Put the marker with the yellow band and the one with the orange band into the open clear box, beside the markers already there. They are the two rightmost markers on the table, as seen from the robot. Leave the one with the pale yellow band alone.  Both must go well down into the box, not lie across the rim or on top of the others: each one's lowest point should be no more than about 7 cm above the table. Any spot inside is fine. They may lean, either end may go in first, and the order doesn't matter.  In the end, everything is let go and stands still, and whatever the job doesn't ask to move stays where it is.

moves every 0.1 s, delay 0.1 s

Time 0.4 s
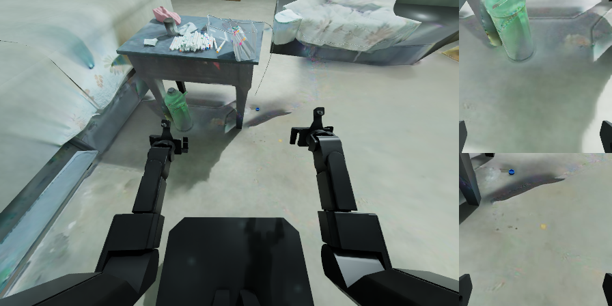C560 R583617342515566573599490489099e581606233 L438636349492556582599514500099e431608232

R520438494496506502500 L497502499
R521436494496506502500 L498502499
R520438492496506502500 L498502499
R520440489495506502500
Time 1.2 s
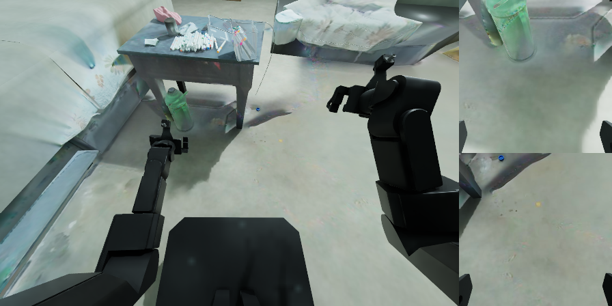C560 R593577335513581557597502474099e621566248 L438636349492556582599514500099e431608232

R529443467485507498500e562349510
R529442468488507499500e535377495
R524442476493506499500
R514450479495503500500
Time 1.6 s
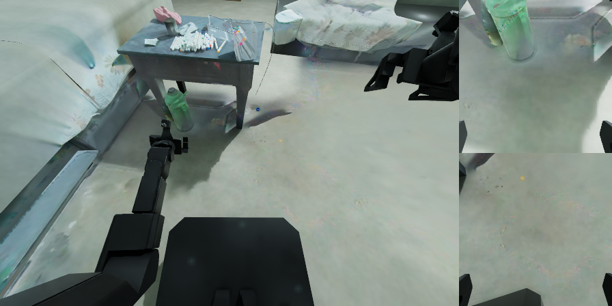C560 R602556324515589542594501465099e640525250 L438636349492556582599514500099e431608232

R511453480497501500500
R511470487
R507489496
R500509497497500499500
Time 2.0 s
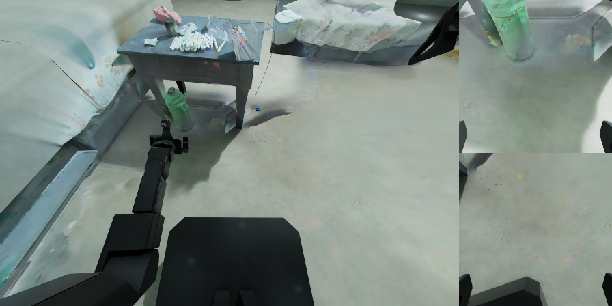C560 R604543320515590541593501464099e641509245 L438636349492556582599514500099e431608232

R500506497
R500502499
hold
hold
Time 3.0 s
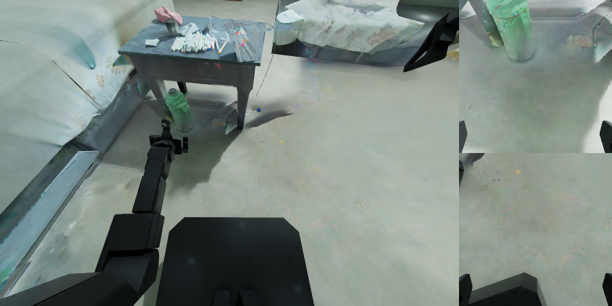C560 R603544325514591539595500467099e643508252 L436634349489556582599514504099e434607232

B520505507
B520505506
B520505506
B521505506
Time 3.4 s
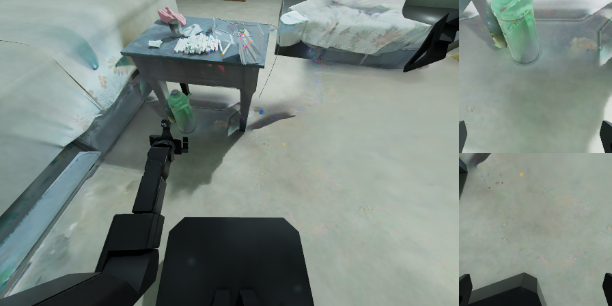C560 R604541325514591539594500467099e643505252 L437632349489556582599514504099e433604232

B521505506
B521505507
B520505507
B520505507
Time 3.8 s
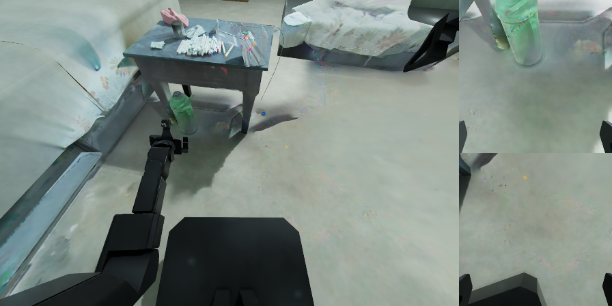C560 R601545325514591539594500467099e640510252 L434636350489556582599514503099e430609233

B520505506
B520505506
B520505506
B521505506
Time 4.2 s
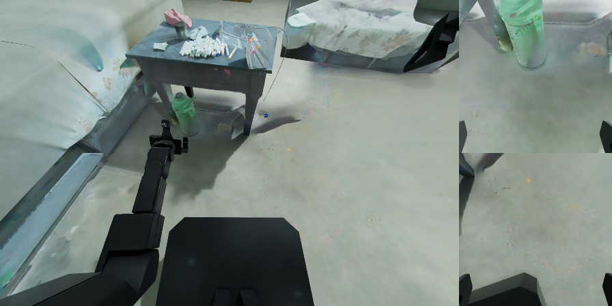C560 R605542328514591539594500467099e643506255 L438633353490556582599514503099e434605236

B521505507
B521505507
B520505507
B520505506
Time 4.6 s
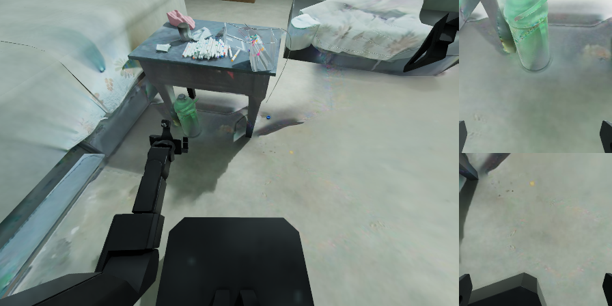C560 R603544323514591539594500466099e642508249 L437635349490556582599514503099e432607232

B520505506
B520505506
B520505507
B520505507
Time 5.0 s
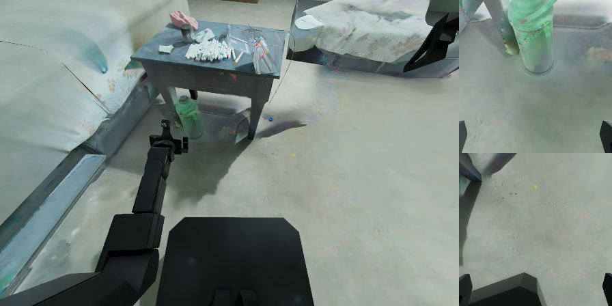C560 R605544323514591539594500466099e644508249 L439635349490556582599514502099e434607232

B521505507
B521505506
B521505506
B520505506
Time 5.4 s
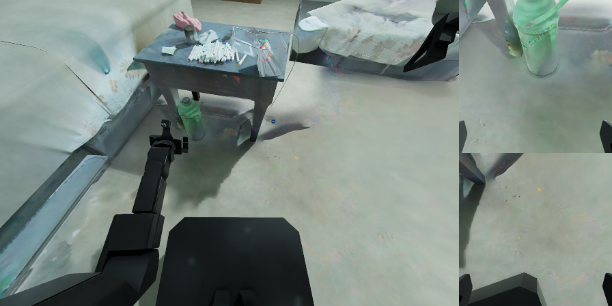C560 R602543324514591539594500467099e641507251 L435634349489556582599514503099e432606232

B520505506
B520505506
B520505507
B520505507
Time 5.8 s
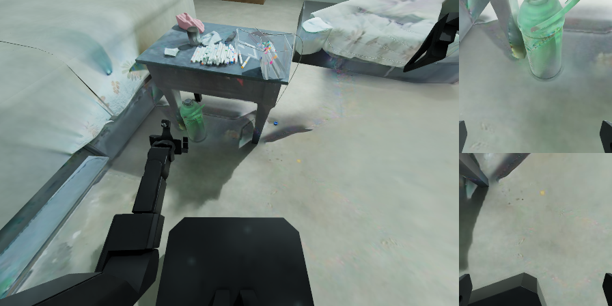C560 R604544324514591539594500466099e643508250 L438635349490556582599514503099e434607232

B521505507
B521505507
B521505506
B520505506
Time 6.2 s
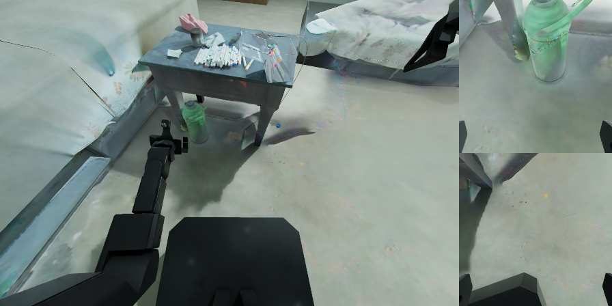C560 R604544324514591539594500467099e643508251 L437634349489556582599514504099e434607232

B520505506
B520505506
B520505507
B520505507
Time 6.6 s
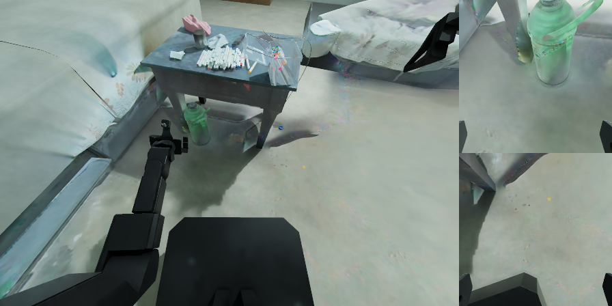C560 R603545322514591539594500467099e642509249 L436635347489556582599514503099e432608230

B521505506
B521505506
B521505506
B521505506
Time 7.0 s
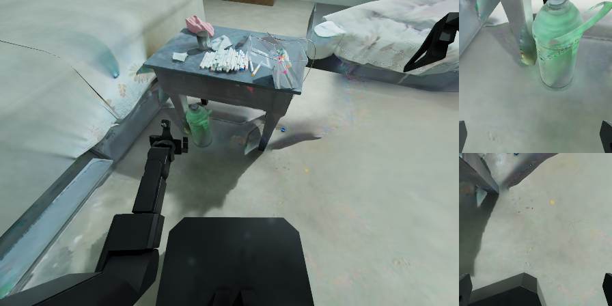C560 R607542323515591539594500466099e645506250 L440633350490556582599514502099e435605233

B520505507
B520505507
B520505507
B520505507
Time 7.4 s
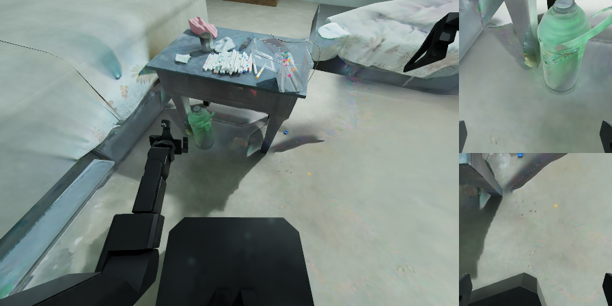C560 R603542325514591539594500466099e642506252 L436632350490556582599514503099e432605233

B520505506
B520505506
B520505506
B521505506
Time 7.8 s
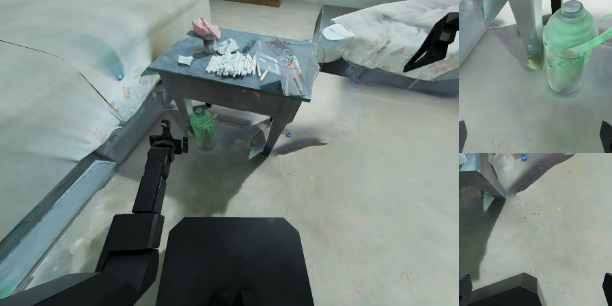C560 R603542324514591539594500466099e641506251 L436633349490556582599514503099e432605232

B521505507
B521505507
B521505507
B520505507
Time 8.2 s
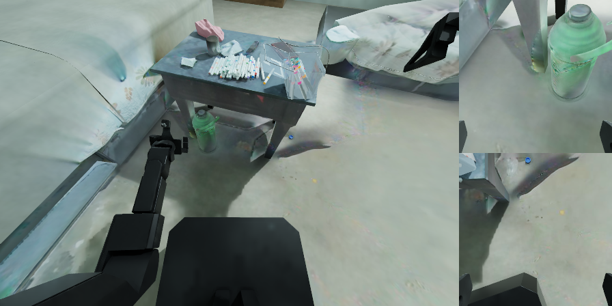C560 R603544322514591539594500466099e642508248 L436635347490556582599514503099e433607230

B520505506
B520505506
B520505506
B521505506
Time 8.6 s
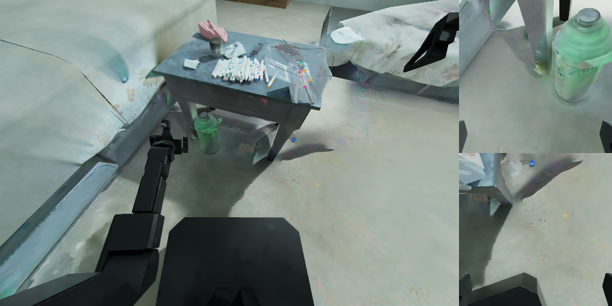C560 R604545326514591539594500467099e643509253 L437636350489556582599514504099e433608233

B521505507
B521505507
B521504507
B520504506
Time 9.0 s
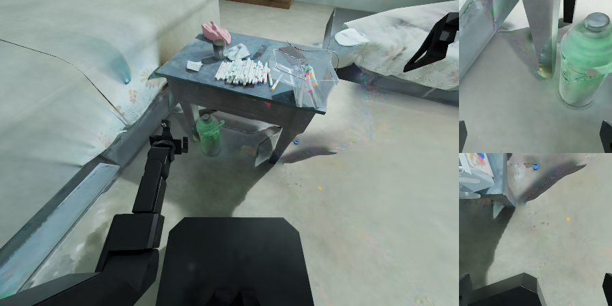C559 R602543323514591539594500467099e641508249 L435634348490556582599514503099e432607231

B520504506
B520505506
B520505506
B520505507
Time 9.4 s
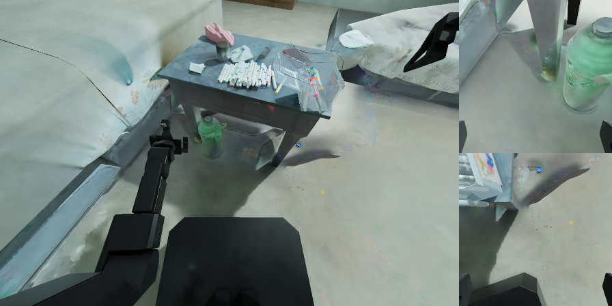C561 R602546323514591539594500467099e641510250 L435637347489556582599514504099e432609230

B521505507
B521505507
B521505506
B521505506
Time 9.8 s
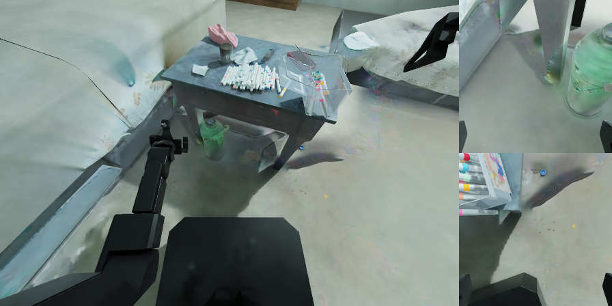C560 R603545330513591539595500468099e643510257 L436636352488556582599514505099e434608235

B520505506
B520505506
B520505507
B520505507
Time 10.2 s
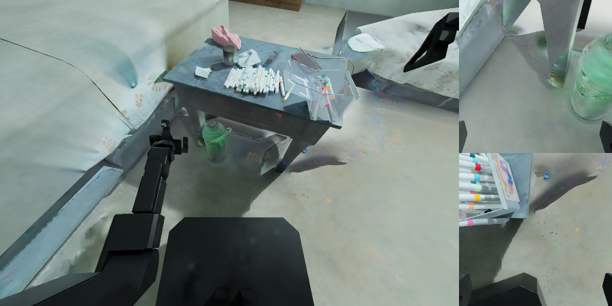C560 R603541324514591539594500467099e642506251 L436632348489556582599514504099e433605231

B520504507
B521504506
B521504506
B521505506
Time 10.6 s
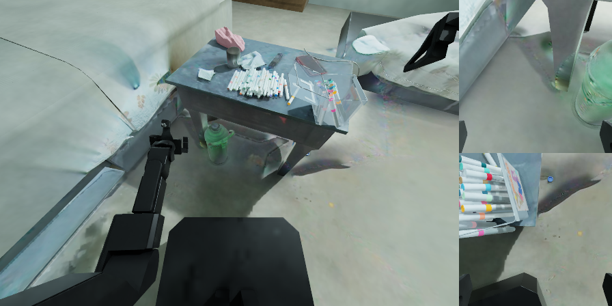C560 R603544325514591539594500467099e642508252 L436634350489556582599514503099e433607233

B521505506
B520505507
B520505507
B520505507
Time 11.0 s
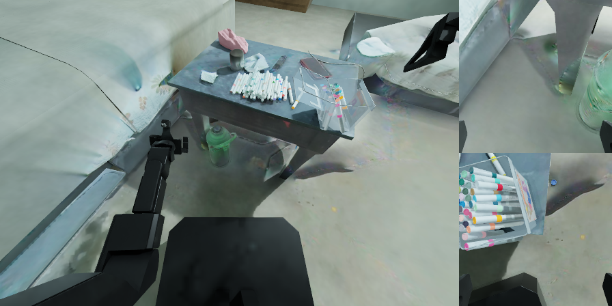C559 R604544324514591539594500466099e643508251 L437635350490556582599514503099e433607233

B520505506
B521505506
B521505506
B521504506
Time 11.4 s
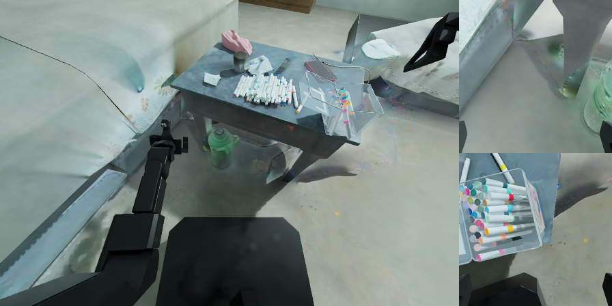C560 R605544324514591539594500467099e644508251 L438634348489556582599514504099e435607231

B521504507
B520504507
B520505506
B520505506
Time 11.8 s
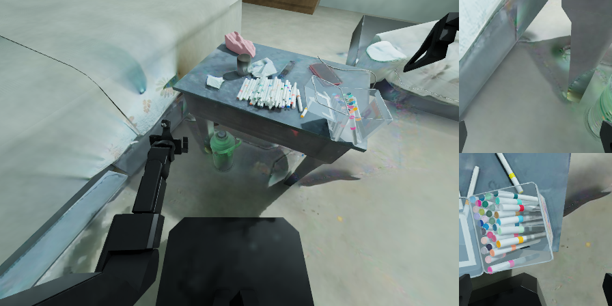C559 R599542322514591539594500467099e638506249 L432632347489556582599514503099e429605230

B520505506
B521505506
B521505507
B521505507
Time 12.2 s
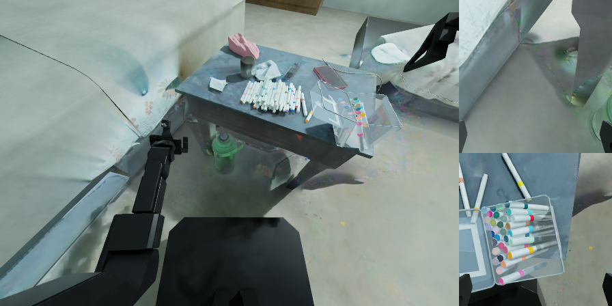C560 R605543324514591539594500466099e643508250 L438634350490556582599514502099e434607233

B521505507
B520504506
B520504506
B520504506
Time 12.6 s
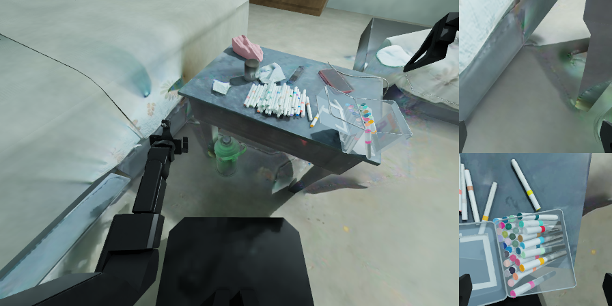C560 R607545325514591539594500466099e645509252 L440635351490556582599514503099e436608234

B520505506
B521505507
B521505507
B521505507
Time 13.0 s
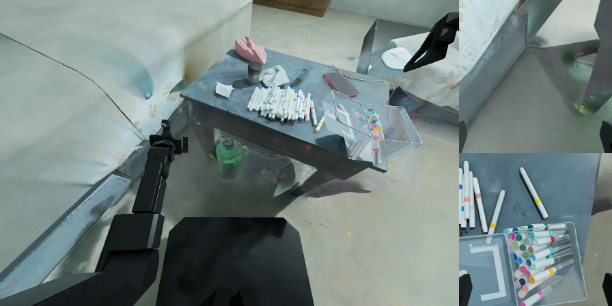C560 R605543321514591539594500466099e644507247 L439634347490556582599514503099e434606230

B521505507
B520504506
B520504506
B520504506
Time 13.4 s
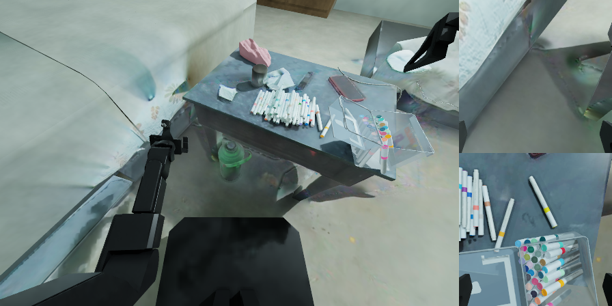C561 R604545322515591539594500466099e642509248 L437635348490556582599514502099e433608231

B515503505
B511503503
B506502502
hold
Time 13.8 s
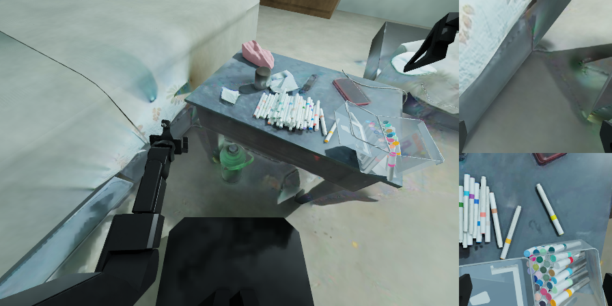C560 R604546323514591539594500467099e643510250 L436636347489556582599514504099e434609230

hold
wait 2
R505509511496497501500
R511517521492494503500
R515518523492498504500
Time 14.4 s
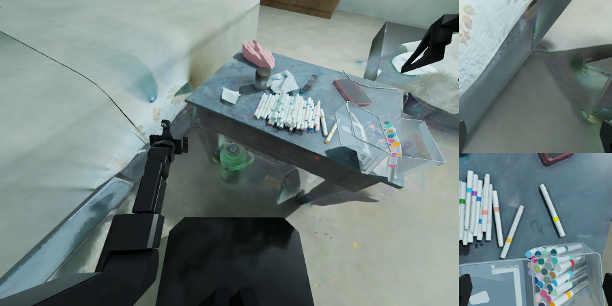C560 R606548326511593535596499474099e643510251 L437636347489556582599514504099e434609230

R515522523489497504500
R509525525485491505500e492493520
R506518520490496503500e493490518
R511517519491497500460
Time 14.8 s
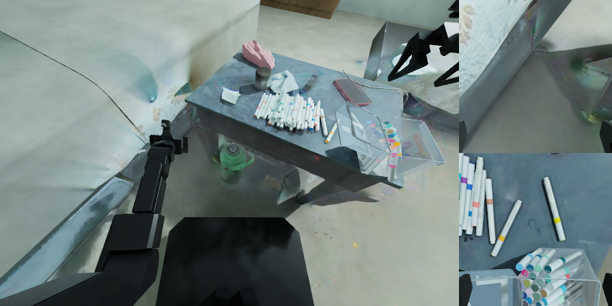C560 R610557332504598520598500481099e642510254 L437636347489556582599514504099e434609230

R508520522488491502460
R506520518489496502460
R507524517490497501474e488494525
R506531515486492502490e485493530
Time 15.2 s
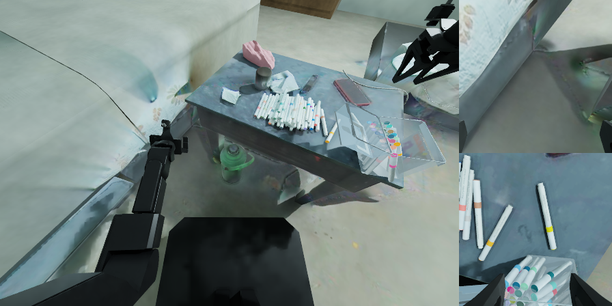C559 R613560338500600508600501493040e639505262 L437633348490556582599514503099e434605231

R507523515489495499500
R506519518491496500500
R505524515489493500500
R503525515490496500500e479497533
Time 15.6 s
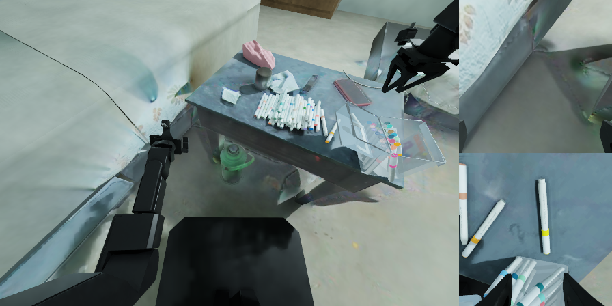C559 R616570344500600491600500505038e633504271 L438633348490556582599514503099e434605231

R501527509491498500500e481496527
R505521507494498498500
R501511512498499500500
R498513509497498500500
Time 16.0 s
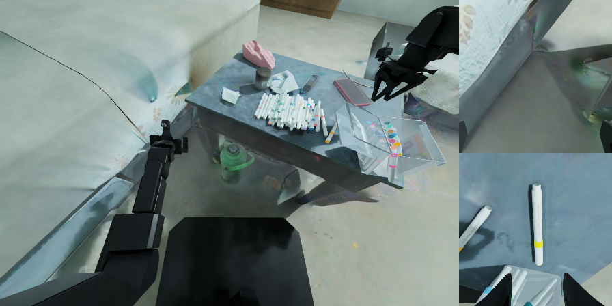C559 R619576346502599485600499508038e628504279 L437633348490556582599514503099e434605231

R496513507497498500500e485496517
R496515504497499500500e485494516
R500511503497498498500
R497502509499499501500
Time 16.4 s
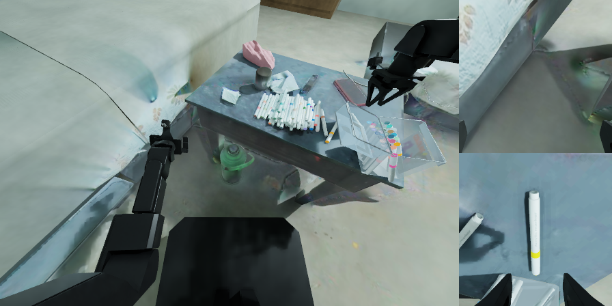C559 R619582345503598480600499509038e625504283 L437633348490556582599514503099e434605231

R496504509
R495507507499499500500
R494505505
R494505503
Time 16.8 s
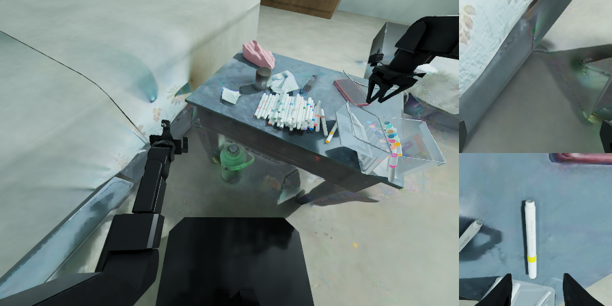C559 R620581348503598481600499510038e624504284 L437633348490556582599514503099e434605231

R494505502
R494505502
R493505502
R494504501
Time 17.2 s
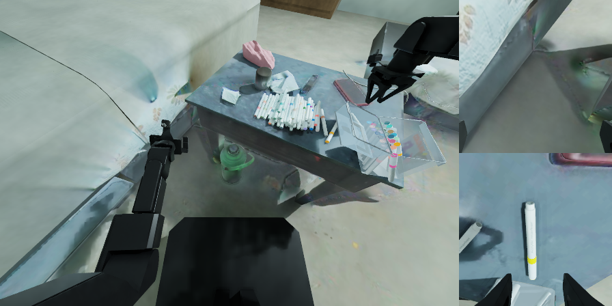C559 R619582348503598480599499510038e623504285 L437633348490556582599514503099e434605231

R497501501
hold
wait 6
R499515503
R498526505
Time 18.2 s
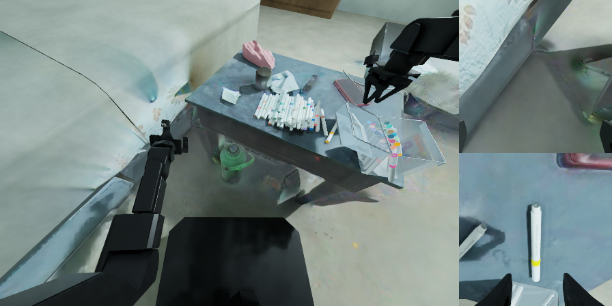C559 R618583349502598481599500510038e622505286 L437633348490556582599514503099e434605231

R498529502
R500523501
R503516502
R502514501
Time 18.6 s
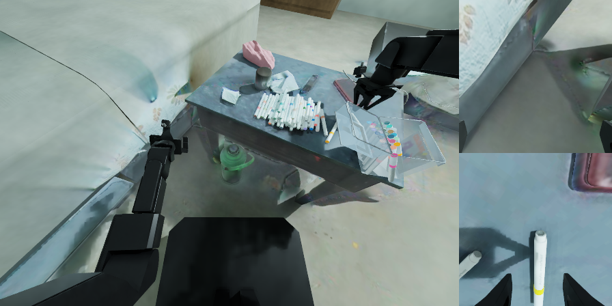C559 R618594350503598480599500511038e620510290 L437633348490556582599514503099e434605231

R500513501
R500508501
R501506500
R501506500
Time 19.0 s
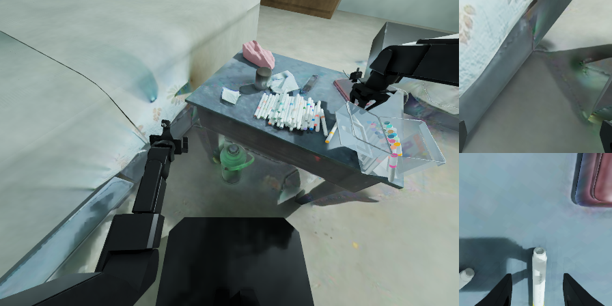C559 R618597350503598479599500511038e619512291 L437633348490556582599514503099e434605231

R501508500
R500509499
R500508500
R500505500
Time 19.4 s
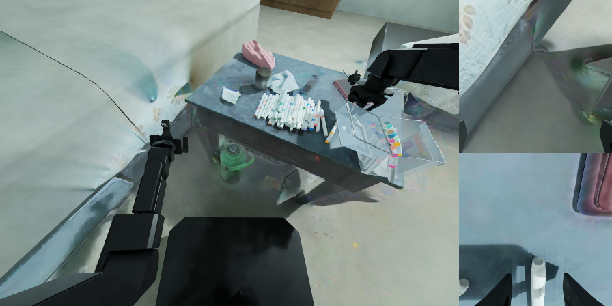C559 R618600350503598479599500511038e618514291 L437633348490556582599514503099e434605231

R500502500
hold
hold
hold
R500500500500500500462
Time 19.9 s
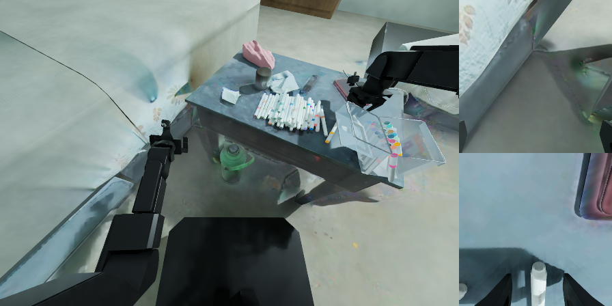C559 R618600350503598479599500510038e618514292 L437633348490556582599514503099e434605231

R500500500500500500462
R500500500500500500477
R500500500500500500493
R500500500500500500493
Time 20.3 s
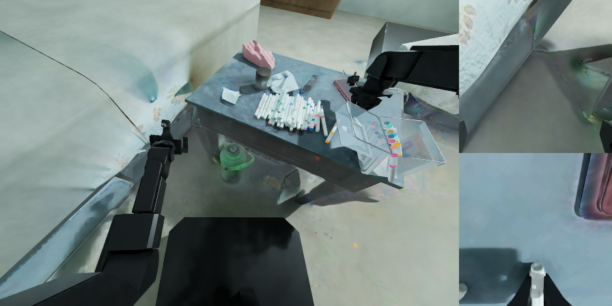C559 R618600350503598479599500510008e618513292 L437633348490556582599514503099e434605231

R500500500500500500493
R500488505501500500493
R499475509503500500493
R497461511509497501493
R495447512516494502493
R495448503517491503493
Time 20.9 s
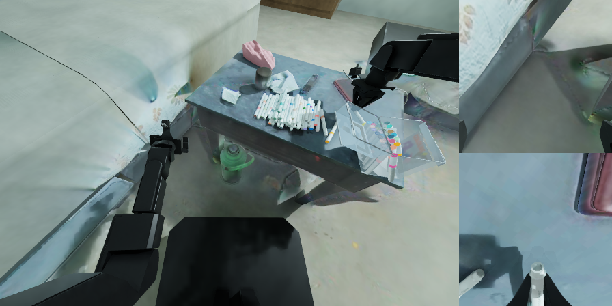C559 R615589355502599489599499515008e620508288 L437633348489556582599514503099e434605231

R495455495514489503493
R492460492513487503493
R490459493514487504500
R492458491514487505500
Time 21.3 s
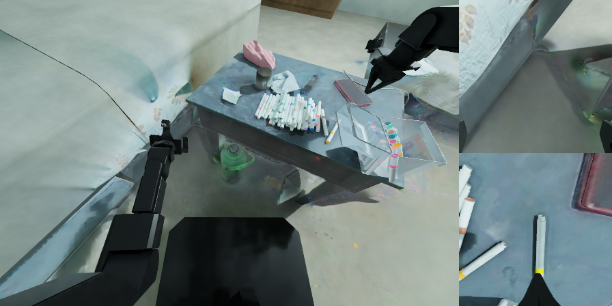C560 R611576353497600508595500531000e628504277 L437636347489556582599514504099e434609230

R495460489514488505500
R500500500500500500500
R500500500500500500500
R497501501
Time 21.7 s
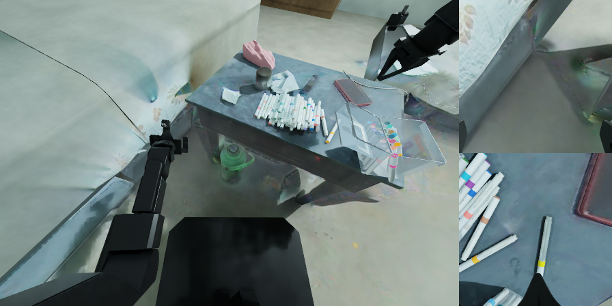C559 R611565353493598517593501537000e633498270 L438633348490556582599514503099e434605231

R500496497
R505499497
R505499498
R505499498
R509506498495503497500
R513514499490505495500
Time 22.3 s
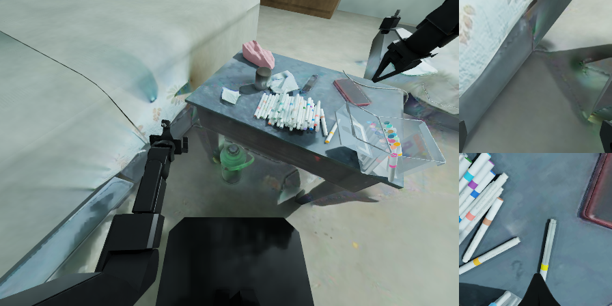C559 R610566352493599514592501539000e631498273 L437633348490556582599514503099e434605231

R511519503488506494538
R506521506487506494538
R502525504486505495530
R504524503487506495510
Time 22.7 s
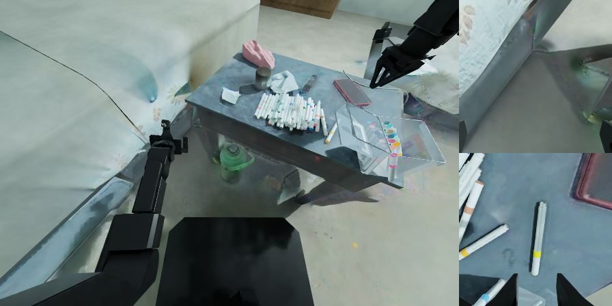C559 R613572352501600498595500532036e627499279 L437633348490556582599514503099e434605231

R505517503491505496500
R503514503494503498500
R501513503495503499500
R501514502495502498500e488503514
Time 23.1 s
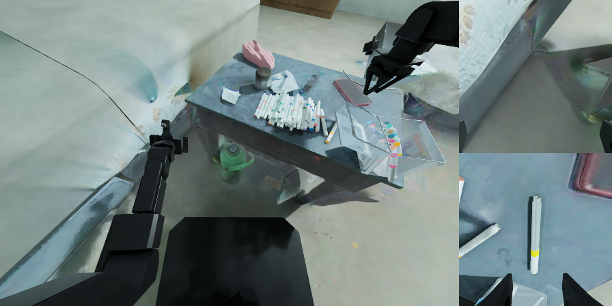C559 R615577353504599488596500526037e623501285 L437633348490556582599514503099e434605231

R499513502496501498500e488502513
R500510502497501498500
R500508503497502499500
R500511502496502499500
